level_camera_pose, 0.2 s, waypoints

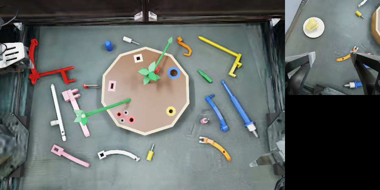R 250 501 -75, -47 86 -20, -38 0 92, 62. L -379 657 237, 17 98 14, -97 19 -16, 30. Camera 718, -1 98 22, 100 1 0
R563625231453586480462500592062 L405664309517598514403519484030

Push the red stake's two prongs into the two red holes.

R562625231453586479461501592063 L406667310517598514403519484030
